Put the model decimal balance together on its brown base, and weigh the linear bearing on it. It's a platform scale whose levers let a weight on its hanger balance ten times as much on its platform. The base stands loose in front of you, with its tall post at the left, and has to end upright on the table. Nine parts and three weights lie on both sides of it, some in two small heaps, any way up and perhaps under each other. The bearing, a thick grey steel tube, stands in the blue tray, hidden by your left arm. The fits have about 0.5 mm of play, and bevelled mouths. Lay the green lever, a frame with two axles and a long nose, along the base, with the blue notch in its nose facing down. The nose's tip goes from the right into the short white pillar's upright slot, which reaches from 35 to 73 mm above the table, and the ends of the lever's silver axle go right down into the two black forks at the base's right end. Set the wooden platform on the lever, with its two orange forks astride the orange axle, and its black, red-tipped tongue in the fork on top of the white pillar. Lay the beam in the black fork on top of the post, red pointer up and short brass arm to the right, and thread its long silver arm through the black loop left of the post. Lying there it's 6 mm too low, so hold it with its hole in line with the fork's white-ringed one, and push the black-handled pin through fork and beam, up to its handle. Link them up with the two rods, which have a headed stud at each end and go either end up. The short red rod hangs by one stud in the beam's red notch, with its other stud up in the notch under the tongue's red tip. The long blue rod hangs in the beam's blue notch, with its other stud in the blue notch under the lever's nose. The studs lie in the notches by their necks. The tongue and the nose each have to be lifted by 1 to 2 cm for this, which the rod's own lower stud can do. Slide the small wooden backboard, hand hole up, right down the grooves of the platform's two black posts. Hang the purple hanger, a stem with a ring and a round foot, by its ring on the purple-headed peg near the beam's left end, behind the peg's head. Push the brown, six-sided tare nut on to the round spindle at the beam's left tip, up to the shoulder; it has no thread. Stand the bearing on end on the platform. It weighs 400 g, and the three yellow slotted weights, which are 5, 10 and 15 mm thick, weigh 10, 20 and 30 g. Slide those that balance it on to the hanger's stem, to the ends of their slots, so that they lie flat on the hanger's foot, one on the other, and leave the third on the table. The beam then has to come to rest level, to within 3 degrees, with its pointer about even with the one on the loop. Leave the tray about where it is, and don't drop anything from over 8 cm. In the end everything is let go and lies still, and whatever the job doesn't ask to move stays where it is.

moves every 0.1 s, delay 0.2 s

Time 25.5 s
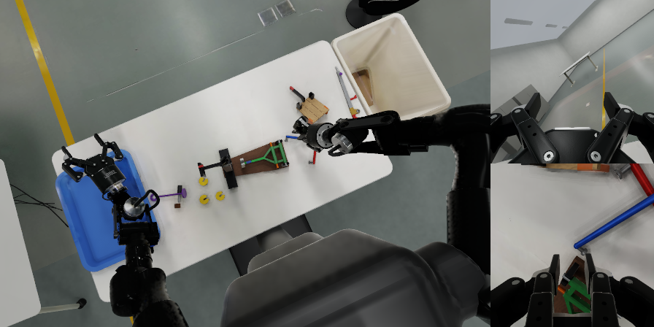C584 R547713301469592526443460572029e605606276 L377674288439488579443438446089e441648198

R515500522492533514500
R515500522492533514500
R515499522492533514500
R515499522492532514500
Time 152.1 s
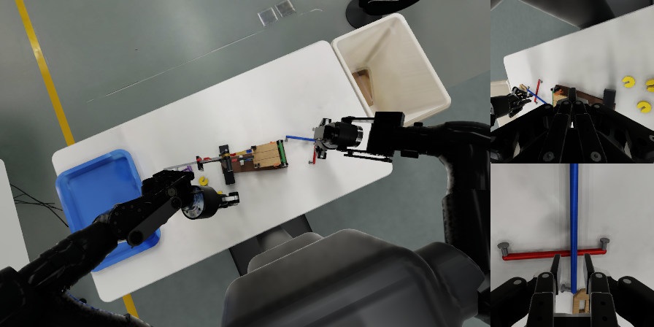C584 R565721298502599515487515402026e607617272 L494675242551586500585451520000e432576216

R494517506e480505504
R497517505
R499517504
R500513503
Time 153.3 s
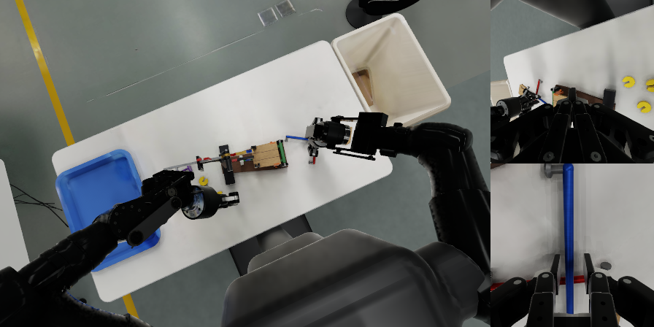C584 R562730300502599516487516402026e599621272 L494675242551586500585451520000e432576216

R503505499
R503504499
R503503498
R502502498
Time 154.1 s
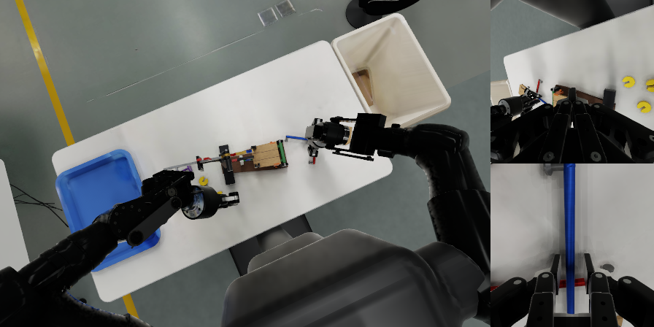C584 R562731300503599515487516402026e598622272 L494675242551586500585451520000e432576216

hold
hold
R500500500500500500473
R500500500500500500473
R500500500500500500485
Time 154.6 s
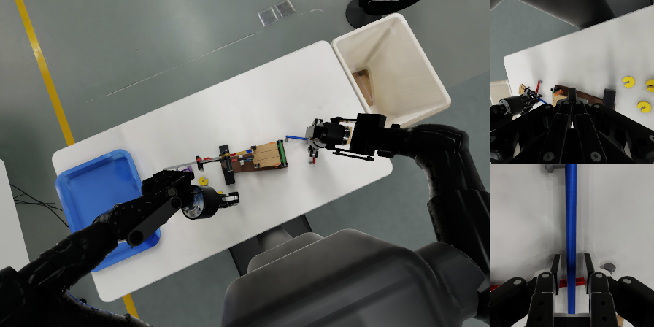C584 R563731300503599515487515402012e598622272 L494675242551586500585451520000e432576216

R500500500500500500491
R500500500500500500491
R500500500500500500491
R500494500
R500488500
R500477501
R499468503
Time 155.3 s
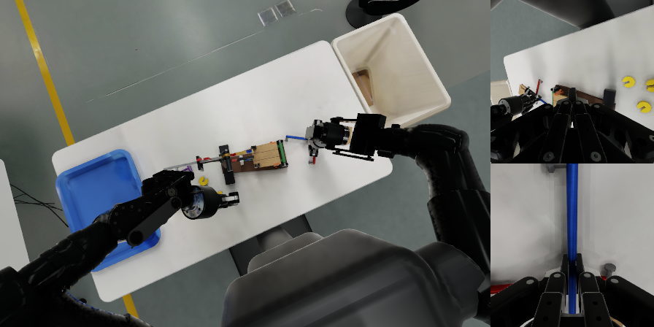C584 R563731299503599515487515402009e599621272 L494675242551586500585451520000e432576216

R498460504
R498455503
R498463503e510472509
R499472503e506477507
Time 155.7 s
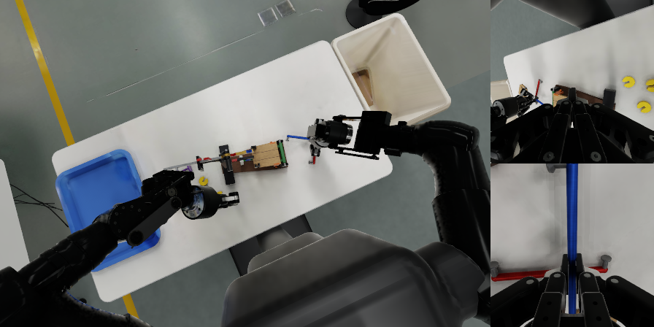C584 R563723299503599514487515402009e601617274 L494675242551586500585451520000e432576216

R499481503
R500488502
R500492502
R500495502
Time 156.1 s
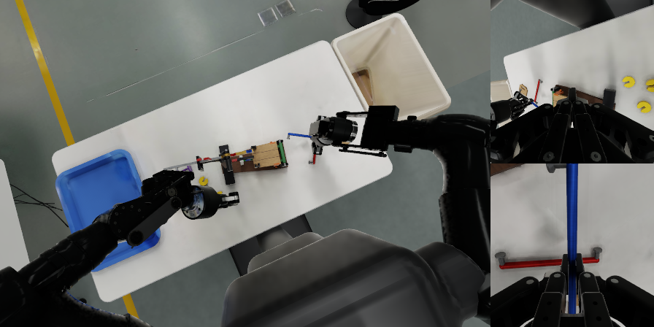C584 R563719300503599515487515402009e603613275 L494675242551586500585451520000e432576216

R500497502
R500498502
hold
hold
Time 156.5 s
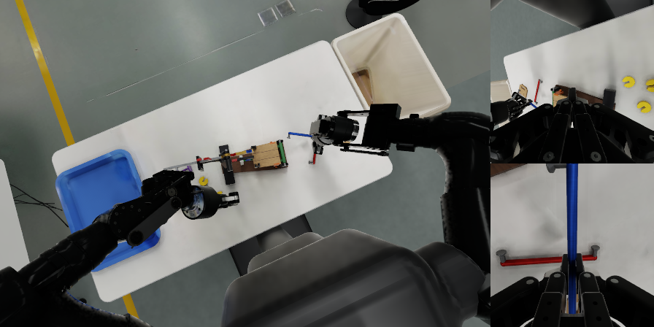C584 R563717300503599515487515402009e603612275 L494675242551586500585451520000e432576216

hold
hold
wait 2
R499502499
R499502498
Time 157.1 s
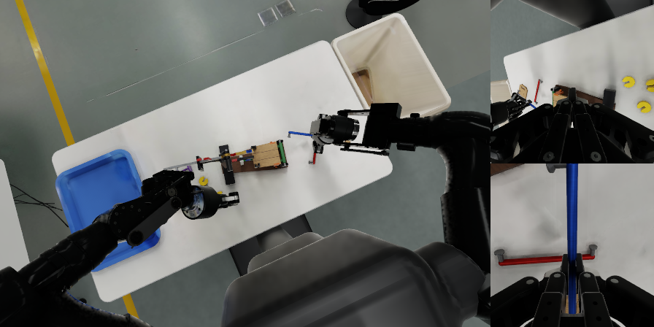C584 R563717301503599516487516402009e603611275 L494675242551586500585451520000e432576216

R499502497
R499501498
hold
hold
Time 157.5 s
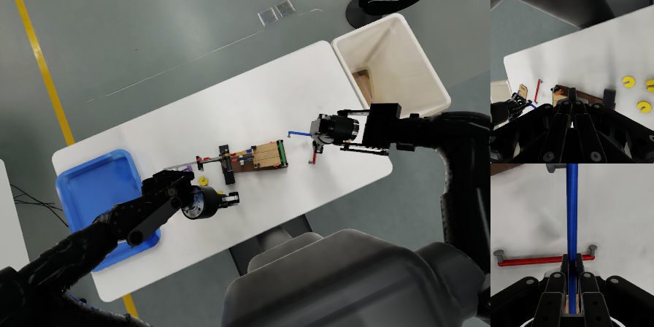C584 R563718300503599515487515402009e603612275 L494675242551586500585451520000e432576216

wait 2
R514501494
R528502489
R541504484500499500491
R552505481
R557505479499499500491
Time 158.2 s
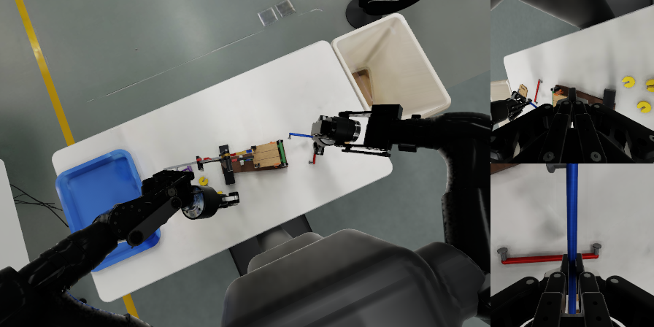C584 R566718299502599515487515402009e606611275 L494675242551586500585451520000e432576216

R560505477e539483487
R562505476499499501491
R563506475
R563506475
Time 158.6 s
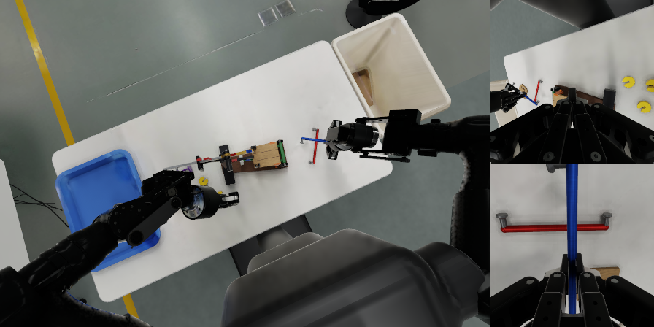C584 R578719294502599514488514402009e614608272 L494675242551586500585451520000e432576216

R561506475499499501491
R557506476
R552506478
R545506480
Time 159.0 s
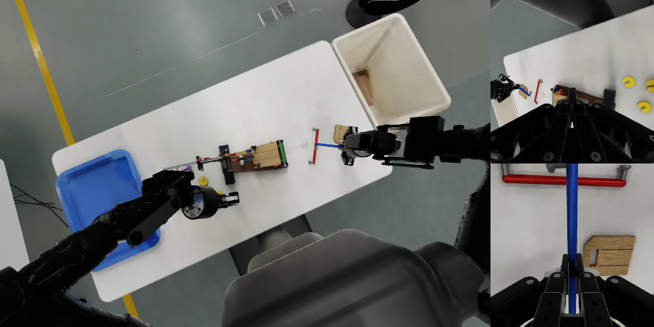C584 R592721289501599514489514402009e622605268 L494675242551586500585451520000e432576216

R538505483
R528508488
R520510491
R514511494
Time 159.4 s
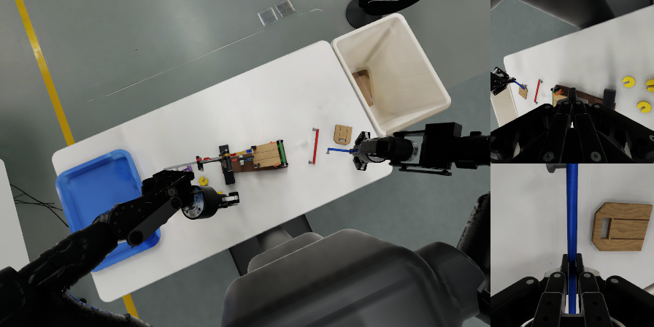C584 R600722286500599513489513402009e626604266 L494675242551586500585451520000e432576216

R511511496
R508511498
R505511498
R504511499
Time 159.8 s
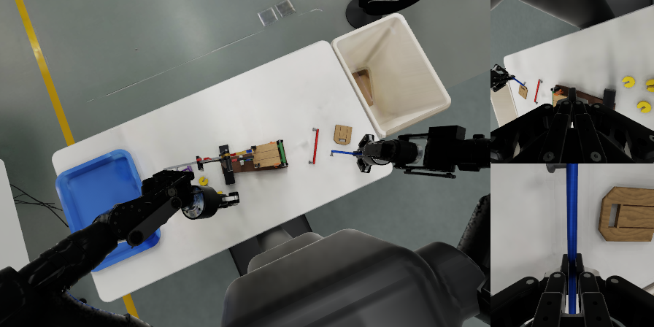C584 R603724285500599513489513401009e627604265 L494675242551586500585451520000e432576216

R504510499
R503509499
R503507499
R502505499
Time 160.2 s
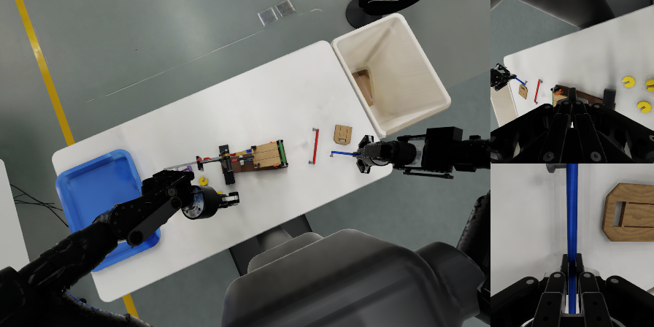C584 R603726284500599513489513401009e627606265 L494675242551586500585451520000e432576216

R502503500
R502502500
R502501500
hold
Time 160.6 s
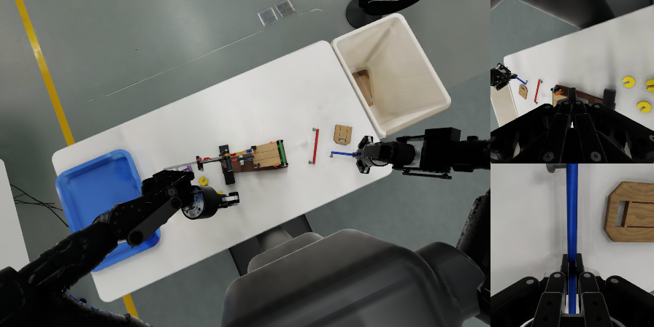C584 R604727284500599513489513401009e626607265 L494675242551586500585451520000e432576216

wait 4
R499503500500499501491
R499505500
R499507500500498503491
R499508499500499503491
R499508499499499503491
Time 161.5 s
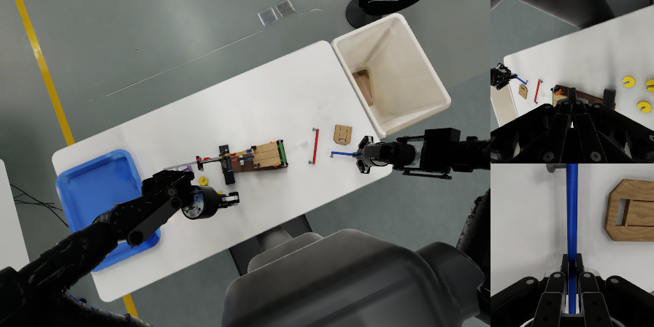C584 R604729284500599514490513401009e626607265 L494675242551586500585451520000e432576216

R499509499
R499508499
R499506499
R499504499
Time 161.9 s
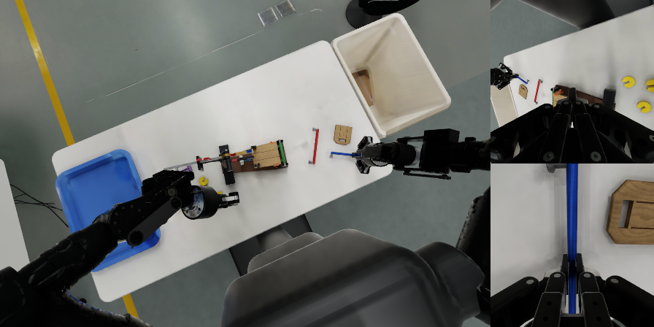C584 R604730284498599513490513401009e626608265 L494675242551586500585451520000e432576216

R499503499
R499502499
hold
hold
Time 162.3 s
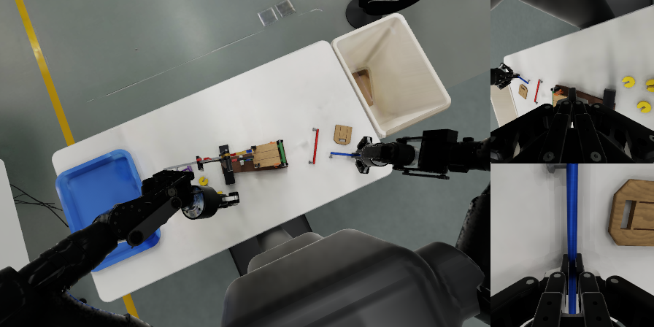C584 R604731284498599513490513401009e626609265 L494675242551586500585451520000e432576216

hold
hold
R500499500500500500522
R500499500500500500522
